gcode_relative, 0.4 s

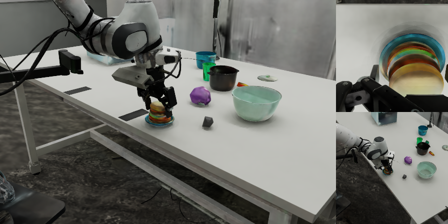R 687 -228 36, 18 -6 -98, 31 95 -1, 87. Camera -111 -648 430, 83 40 -40, 44 -90 0

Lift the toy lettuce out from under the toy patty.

G91 G1 X-0.8 Y-0.4 Z-0.1
